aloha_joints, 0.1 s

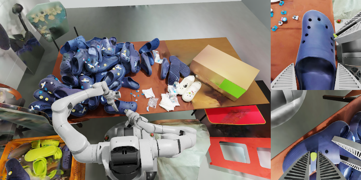R joints -50 -53 -70 -142 -82 -21 65, 429 7 73, 63 33 -70, 26 77 59, 17. L joints -13 46 98 -103 -30 48 -54, 498 92 74, 0 -26 -97, -100 1 0, 107. Camera -146 -40 1298, 55 -4 -84, -7 -100 -1
[-0.232, 0.809, 1.705, -1.790, -0.529, 0.842, -0.936, 0.89, -0.868, -0.929, -1.214, -2.476, -1.426, -0.369, 1.141, 0.14]

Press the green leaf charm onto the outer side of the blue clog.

[-0.231, 0.808, 1.707, -1.789, -0.531, 0.839, -0.944, 0.83, -0.861, -0.921, -1.213, -2.467, -1.422, -0.365, 1.143, 0.02]
